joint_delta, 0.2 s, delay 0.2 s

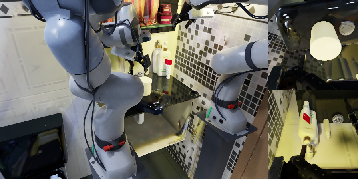R joints 4 -61 7 -158 1 127 10, 356 -248 584, 49 -1 -87, 2 100 0, 88. L joints -41 -37 0 -166 -13 146 34, 282 39 416, 14 -29 -95, 90 43 0, 88. Camera -545 455 836, 78 -37 -51, -42 -91 0

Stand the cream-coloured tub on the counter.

L485566506492483567520500
